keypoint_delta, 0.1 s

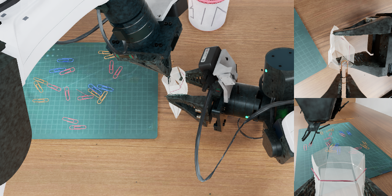R 36 645 389, -92 19 35, 36 2 93, 48. L 9 574 386, 37 93 -7, 86 -37 -37, 7. Camera 715, -3 87 50, 100 3 0

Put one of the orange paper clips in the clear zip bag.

R500500500502500506498499495 L512496506499501505506498501
